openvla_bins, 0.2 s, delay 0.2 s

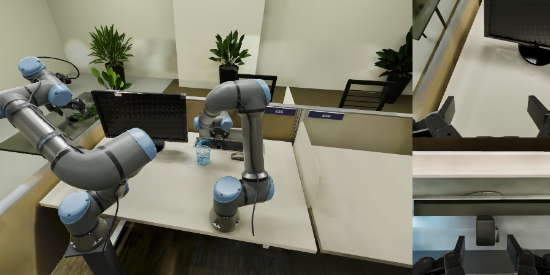R 92 20 1519, 3 71 71, 99 9 -13, 54. L -632 -111 1016, -8 44 89, 99 -7 12, 88. Camera 921, 0 -82 -57

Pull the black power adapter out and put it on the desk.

128 128 128 128 128 128 156 128 128 128 128 128 128 255
